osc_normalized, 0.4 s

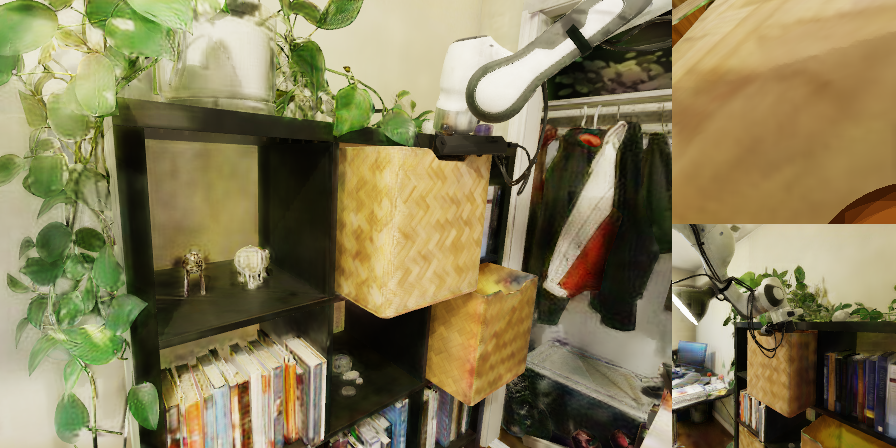R 563 -5 566, 26 -22 -94, 53 85 -6, 40. Camera 78 695 646, 77 -61 -18, -61 -79 3

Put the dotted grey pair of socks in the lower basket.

[-0.018, 0.030, 0.585, 0.000, 0.000, 0.000, 1.00]
